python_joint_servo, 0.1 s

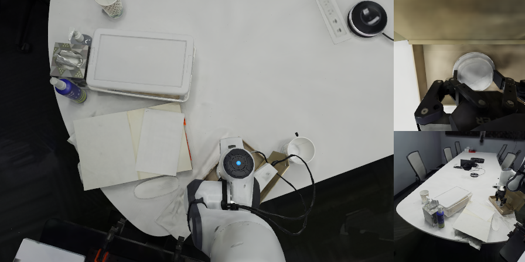R joints -33 50 6 -118 -44 164 -53, 471 -210 24, -6 -9 -99, -91 42 1, 74. Camera 464 -94 1011, 11 3 -99, 26 -96 0
arm.servo_j([-0.584, 0.879, 0.098, -2.057, -0.766, 2.871, -0.928])
arm.gripper.move(0.074)

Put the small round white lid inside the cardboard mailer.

arm.servo_j([-0.559, 0.892, 0.075, -2.044, -0.781, 2.880, -0.908])
arm.gripper.move(0.034)
